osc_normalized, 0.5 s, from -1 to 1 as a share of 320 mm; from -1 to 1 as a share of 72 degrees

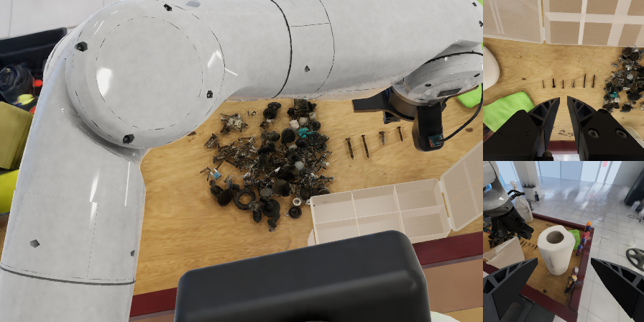R 262 -408 232, 76 31 -58, 39 -92 2, 89. L 388 -163 77, 21 0 -98, 0 100 0, 22. Camera -3 -14 869, 42 9 -90, -13 -98 -16

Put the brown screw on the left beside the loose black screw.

done
